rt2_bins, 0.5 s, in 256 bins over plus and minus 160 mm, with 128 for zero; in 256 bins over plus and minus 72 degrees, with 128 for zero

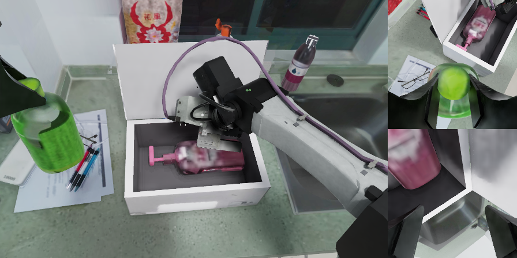R 401 -156 185, 53 -4 -85, 84 -13 53, 87. L 332 230 365, 50 -75 -43, -82 -57 3, 36. Camera 5 -5 715, 58 -8 -81, -4 -100 7

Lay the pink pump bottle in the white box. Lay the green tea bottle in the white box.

0 164 50 145 172 108 90 0 128 128 128 128 128 128 255
